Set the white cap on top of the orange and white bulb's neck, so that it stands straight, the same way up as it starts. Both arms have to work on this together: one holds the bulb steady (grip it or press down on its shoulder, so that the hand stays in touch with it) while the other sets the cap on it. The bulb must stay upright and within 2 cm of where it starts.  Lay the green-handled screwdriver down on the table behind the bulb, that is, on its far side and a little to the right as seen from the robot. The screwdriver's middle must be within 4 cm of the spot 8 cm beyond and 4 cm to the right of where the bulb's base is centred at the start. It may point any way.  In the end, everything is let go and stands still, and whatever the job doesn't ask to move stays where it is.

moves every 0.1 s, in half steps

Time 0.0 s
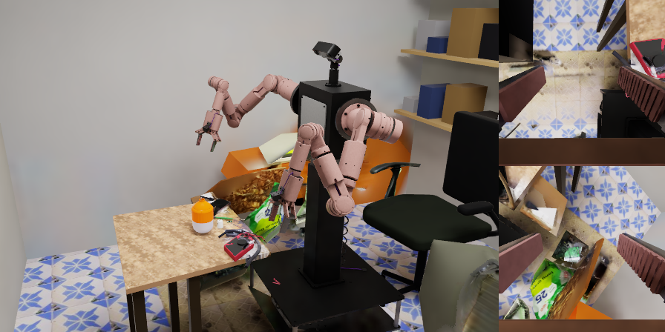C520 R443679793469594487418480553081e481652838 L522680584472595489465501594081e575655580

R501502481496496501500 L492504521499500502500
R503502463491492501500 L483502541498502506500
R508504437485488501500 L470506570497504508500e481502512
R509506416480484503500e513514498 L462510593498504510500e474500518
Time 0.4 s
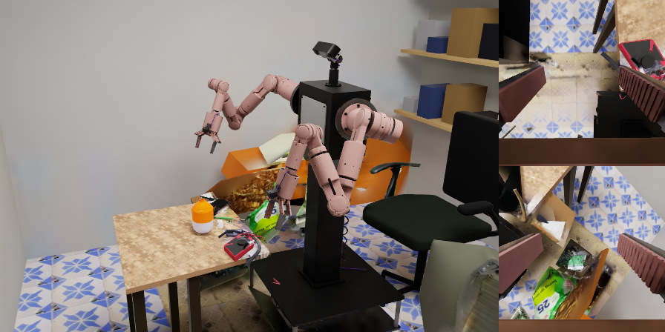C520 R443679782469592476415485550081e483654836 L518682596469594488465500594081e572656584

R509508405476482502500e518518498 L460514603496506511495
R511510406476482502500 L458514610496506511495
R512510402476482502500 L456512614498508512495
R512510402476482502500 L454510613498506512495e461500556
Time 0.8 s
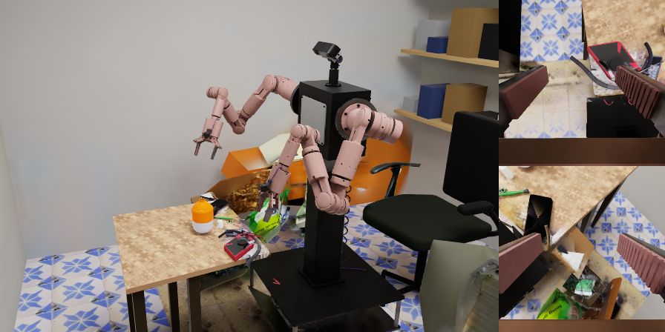C520 R445681761472585455409492541081e488660833 L509686619461591487468500595076e564658595

R513508400476482502500 L455512611498506512495e461500560
R513508400476482502500 L456510610496506511495
R511508400476482502500 L457510612498504512495
R513510400476482502500 L454510613498506512495
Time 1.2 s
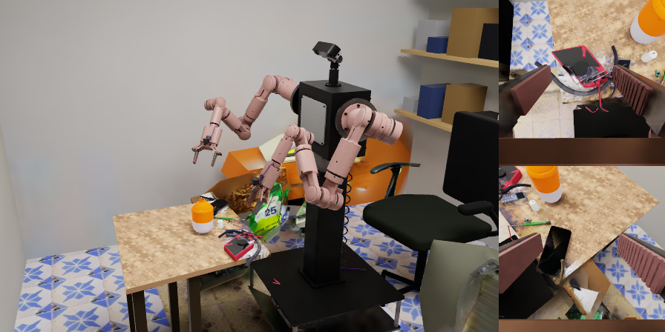C520 R446682739477574437405497531081e495666826 L500690642454588486472500596070e558658609

R513510400474482501500 L455510611498506512495
R515510401474480501500 L455508611498504512495e500510600
R515508401476480502500 L455508611498504512495e508512607
R513506400476482502500 L458512615498504510495
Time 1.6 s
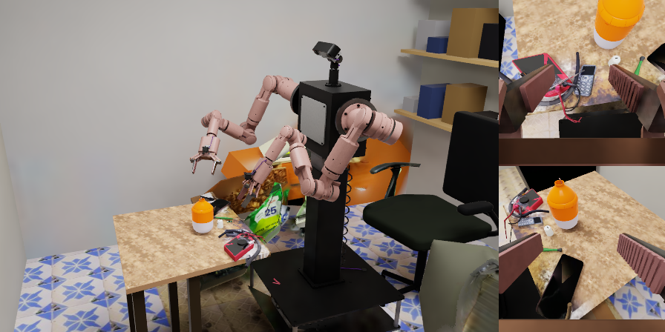C520 R448685718486560421402500518081e501669818 L490693666447583486475500597064e557659628

R514506399473482503500 L453522604498504510495
R514506399473482503500 L447532598498504512495e511496574
R514506409477484500500 L446546567498504512500e522506557
R513504417478484501500 L450560544499504508500
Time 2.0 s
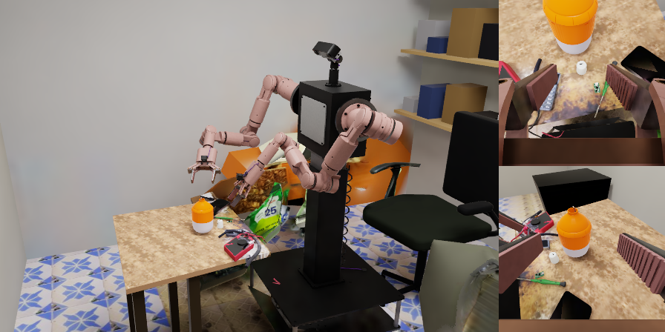C520 R450686698495544410400501506081e505670808 L479703684440579487479500598059e558658641

R511502436485488501500 L460550522498502506500
R508500454489492500500 L469532516e516506525
R504498476495494502500 L482512508e518508521
R505498493
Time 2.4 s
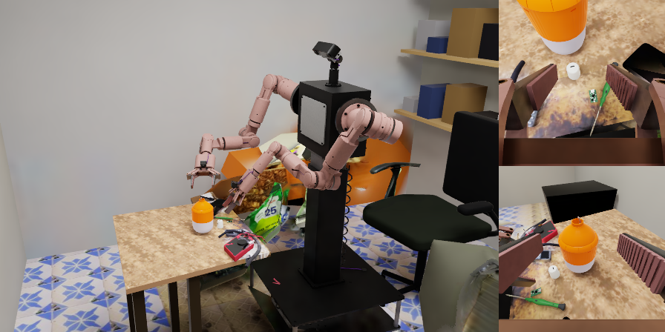C520 R451687690499538407400502502081e504668802 L474710686439578486479501598059e560659644

R503496499 L497492501
L497492501
L496492501
L498496499
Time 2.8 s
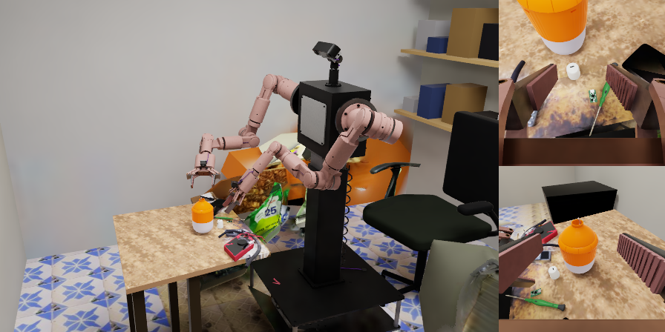C520 R451687690499538407400501501081e504668802 L474710686438578487479500598059e560659644

hold
hold
L498496499
L498496499
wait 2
L491510488499498502495
L485522476499494502495
L482540472499490502490
L478554477500488500490e512504515
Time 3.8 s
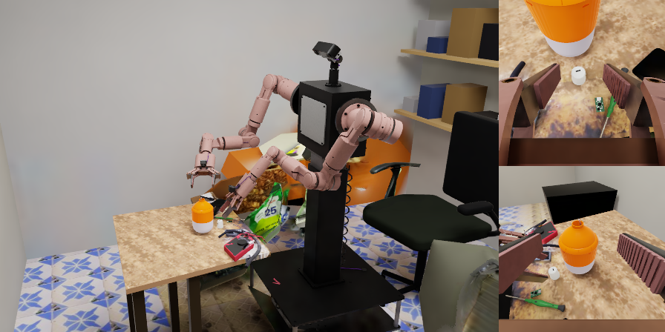C520 R451686690499538407400501501081e504668802 L470715682438577483474500597050e560659644

L484548486500492500490e512502519
L491536495500496500494
L494524498
L494518498
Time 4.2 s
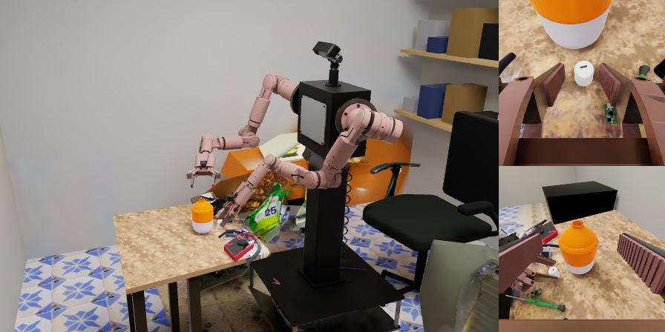C520 R451686690499538407400501501081e504668802 L469723680439577481471500596042e562659646

L496508499500500500495
L498500499500500500495
L500498500500500500490
L500500500500500500490
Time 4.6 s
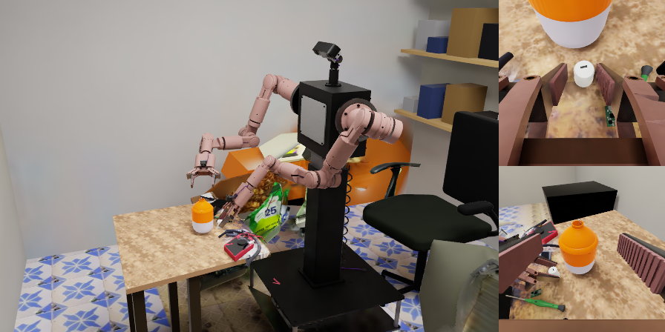C520 R451686690499538407400501501081e504668802 L469724680439577481471500596033e562659646

L500500500500500500490
L500500500500500500490
L499500502500500500490
L500500500500500500490
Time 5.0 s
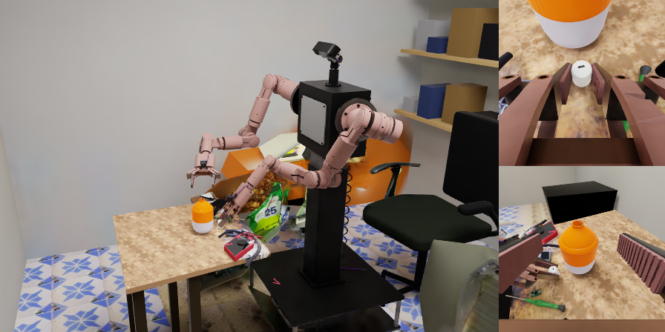C520 R451686690499538407400501501081e504668802 L468724680439577481471500596023e562659646

L498498499500500500490
L498500499500500500495
L500500500500500500495
L500498500500500500495
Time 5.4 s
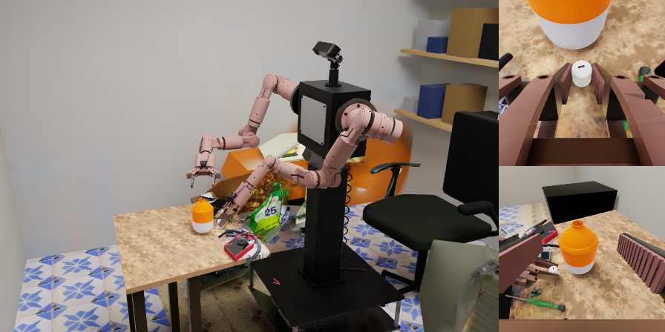C520 R451686690499538407400501501081e504668802 L468723680439577481471500596023e562659646

L500498500500500500505
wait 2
L504486501
L509472503
L511454506
L512440507
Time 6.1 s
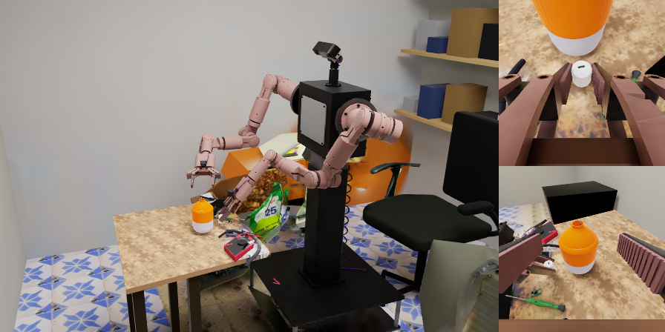C520 R451686690499538407400501501081e504668802 L470716680439577481471501596023e562659646

L512426507
L511420506
L510416508502514501500
L510416508502528501500
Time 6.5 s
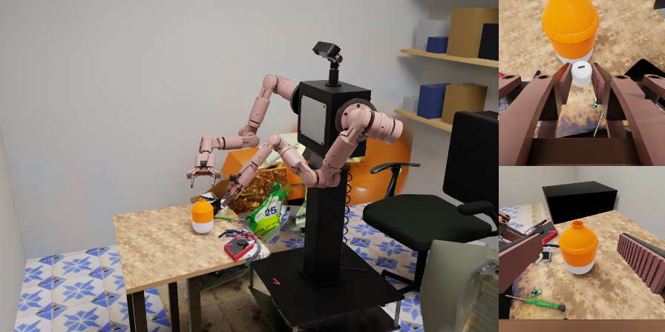C520 R451686690499538407400501501081e504668802 L473699682438577486478500598023e560658645

L506418502502540501500
L499416502502548501500
L478426485499548502500
L458434474499548502500
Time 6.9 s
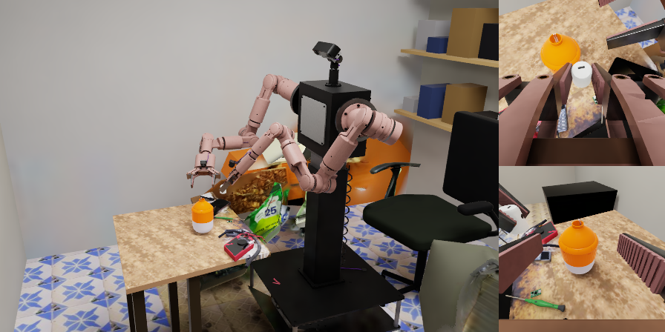C520 R451686690499538407400501501081e504668802 L471683681437577509514500599023e555657632

R502506484 L441462464502548501500
R504512465 L428484457502550501500e473470411
R505520444 L431500456500542500500
R506524432 L439502463502536501500
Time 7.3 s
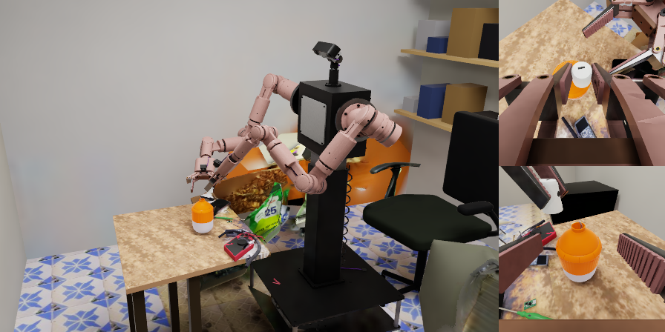C520 R451690681499538407400500501081e504666796 L458680675444577532549499587023e549650617

R508524433 L454508479500528500500
R507524434 L465510490500518500500
R505522451 L484506498500510500500
R504518465 L495500496
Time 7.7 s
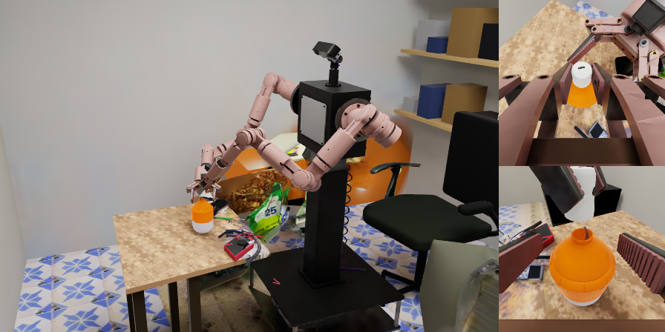C520 R453695670500538407400500500081e504662787 L452683672449577538559499581023e546645612

R500514477500500500495
R500508483498500499495
R501504492498500499495
R501502498500500500495
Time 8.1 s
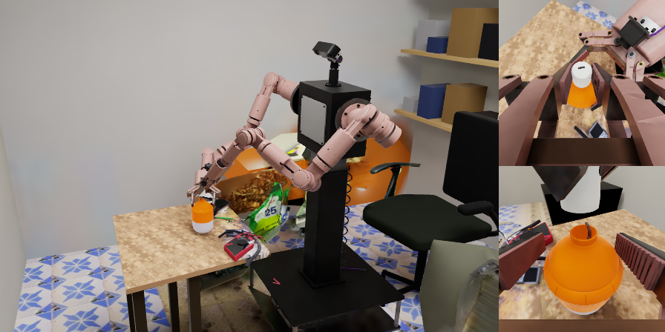C520 R453697667500538407400501500077e504660785 L452682672449577538559499581023e546645612

R500500500500500500495
R500500500500500500495
R500500500500500500495
R500500500500502500495
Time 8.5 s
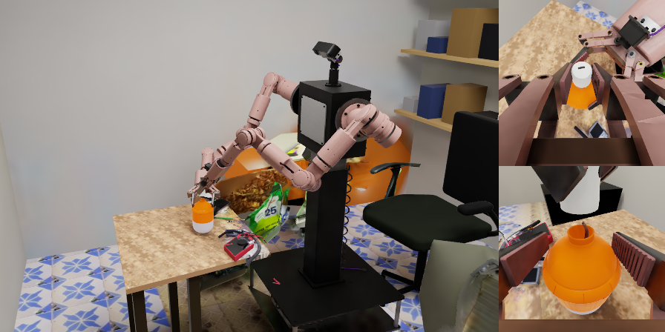C520 R453697667500537407400500501071e504660785 L452682672449577538559499581023e546645612

R498500499500502500495
R500500500500500500495
R500500500500500500495
R500500500501500498495
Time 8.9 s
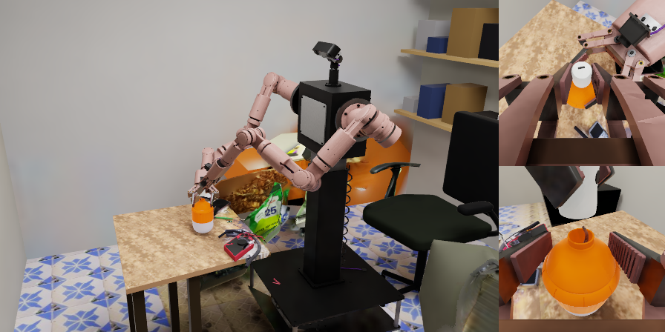C520 R452697667499537407400500501065e504660785 L452682672449577538559499581023e546645612

R500500500500500500495
R500500500500500500495
R500500500500500500495
R498500499500500500495
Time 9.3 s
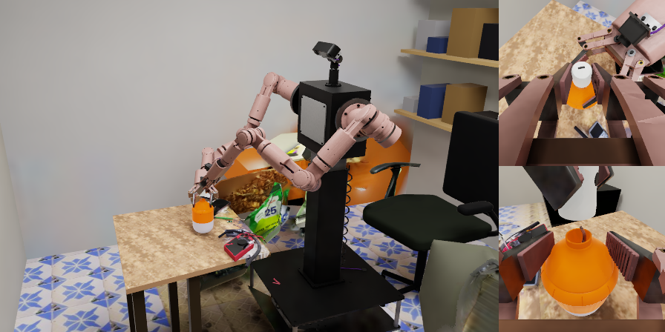C520 R452696667499537407400500501060e504660784 L452682672449577538559499581023e546645612

R500500500500500500495
R500500500500500500495
R500500500500500500495
R500500500500500500495
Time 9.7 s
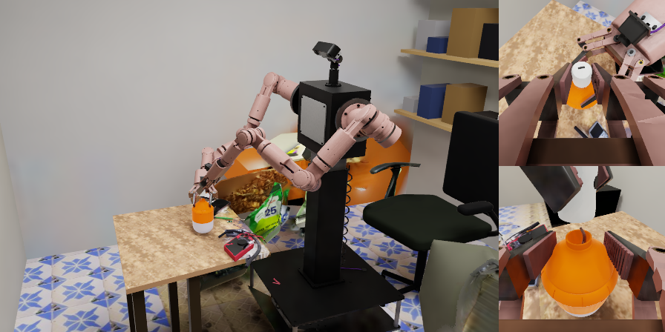C520 R452696666499537407400500501055e504660784 L452682672449577538559499581023e546645612

R500500500500500500495
R500500500500500500495
R500502500500500500495
R500502500500500500495
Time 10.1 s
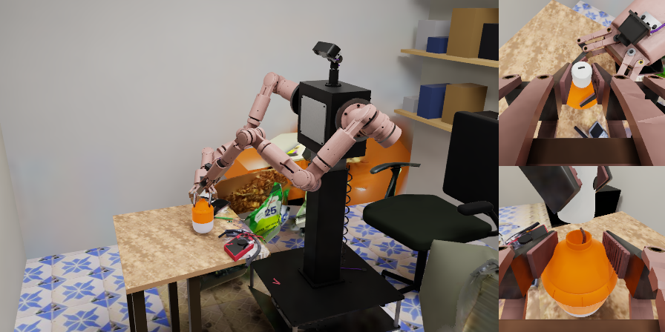C520 R452696666499537407400500501053e504660784 L452682672449577538559499581023e546645612

R500500500500500500508
hold
hold
L499510497
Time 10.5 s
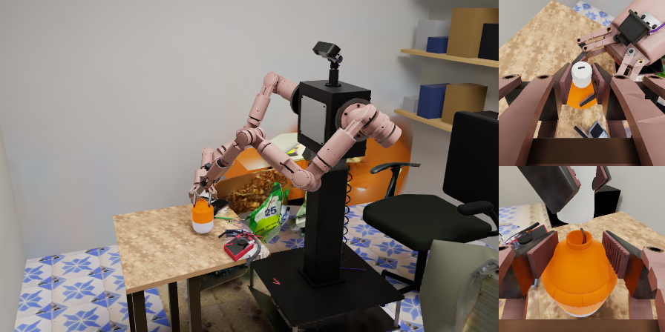C520 R452696666499537407400500501052e504660784 L452682672448577538559499581023e546646612

L497520497
L499524497
L501522498
L503520499
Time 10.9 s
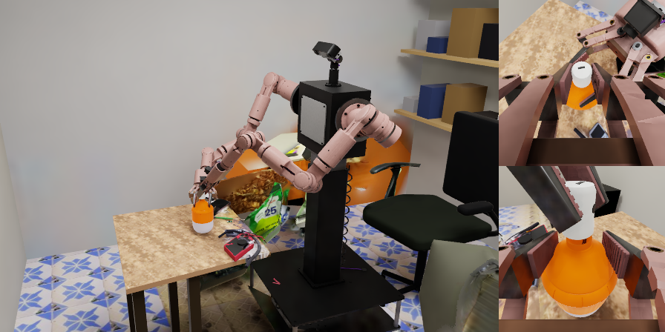C520 R452696666499537407400500501052e504660784 L452686672448577538559499581023e547647612

L502516501
L500508500
hold
hold
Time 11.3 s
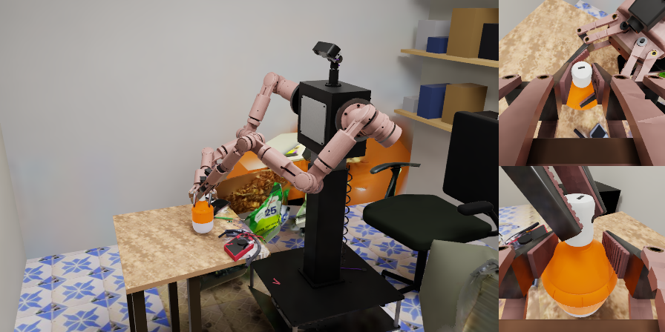C520 R452696666499537407400500501052e504660784 L451687672448576538559499581023e548648612

hold
L500502500500500500530
L500500500500500500530
L502500501500500500521
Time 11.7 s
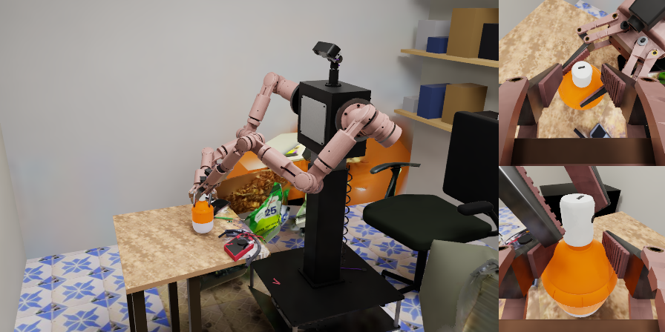C520 R452696666499537407400500501052e504660784 L451688672448577538559499581049e548648611

L500500500500500500505
hold
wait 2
R499500502 L510488495
R501500504 L517474487
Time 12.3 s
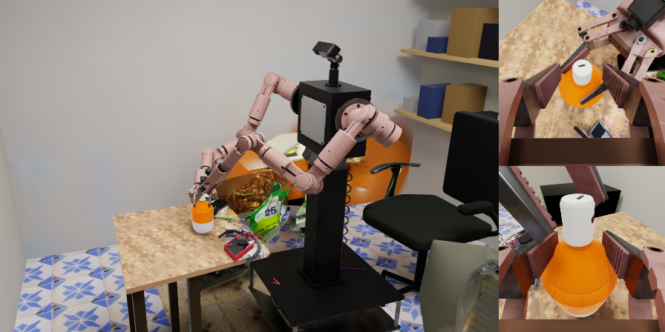C520 R452696667499537407400500501052e504660784 L453686671449577538559500581051e548648610

L532462476
L544454467
R500500500500500500529 L565464451
R498500499500500500529 L581474440
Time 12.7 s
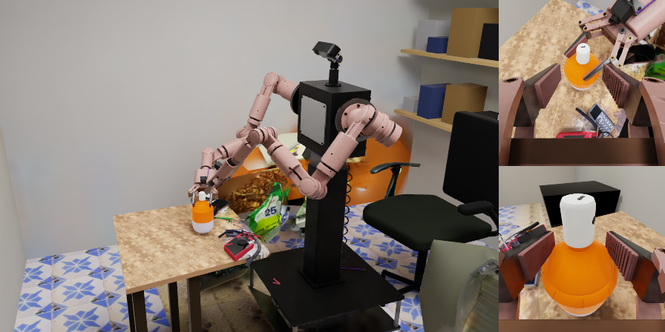C520 R452696667499537407400500501068e504660785 L464678663448577538559500581051e552650603

R500500500500500500521 L570490447
R500498500500500500505 L553496460
L528498481
L506500494
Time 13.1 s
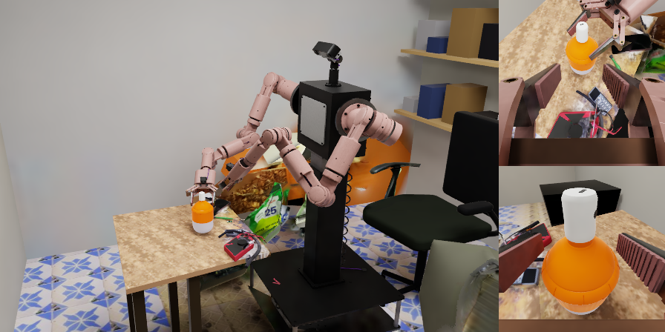C520 R452697667499537407400500501080e504660785 L474676656448577538559500581051e558653597

hold
hold
R499494519
R500488536
R499488549505494504500
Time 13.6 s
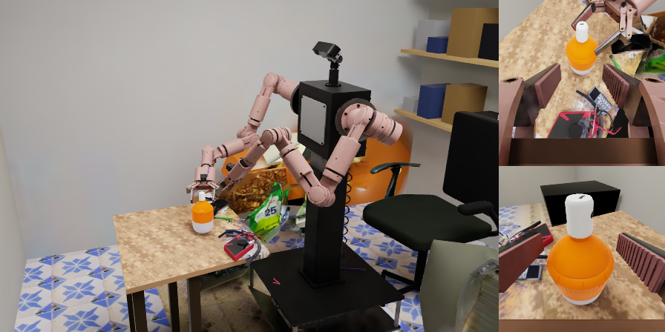C520 R452695672500538407400500500080e504662789 L474676656448577538559500581051e558653597

R500486551510488508500
R502488552517478517493
R506490553523470523493
R513496552525468524487
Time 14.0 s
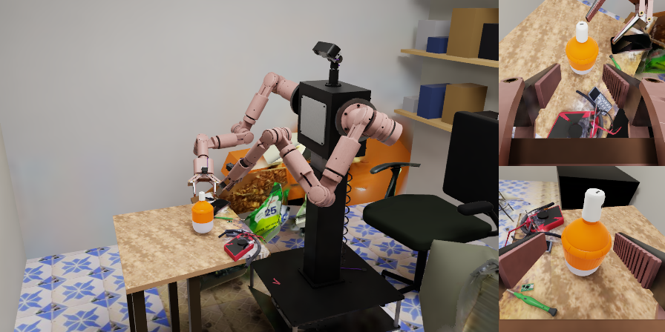C520 R455693683511551415402489481074e496660795 L474676656448577538559500581051e558653597

R521502548525468524487
R528510540525468524487
R534516534525468524487
R538518529526468522487
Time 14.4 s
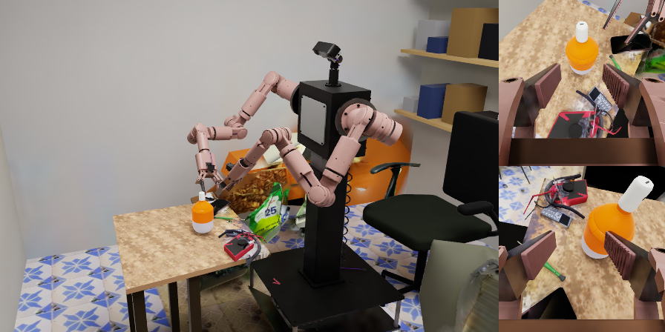C520 R462696691520569430413480455055e488654796 L474676656448577538559500581051e558653597

R539518527526468522487
R539518527525468524487
R539520527525466524487
R540522525525466524487
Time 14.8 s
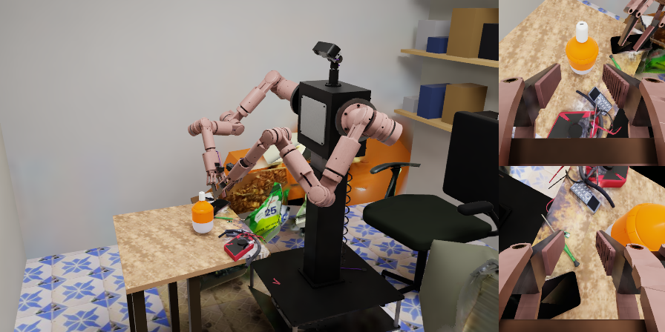C520 R471701698521584451431477431036e485648792 L474676656448577538559500581051e558653597

R539520523525468524490
R532530516526468522495
R524538509524466522500
R510540497522468521500
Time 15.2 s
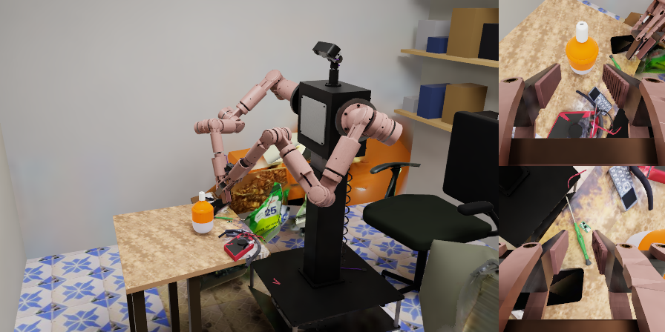C520 R477708701516595472454482413029e486642784 L474676656448577538559500581051e558653597

R497536486521472518500
R498518489511486510500
R502500494
hold
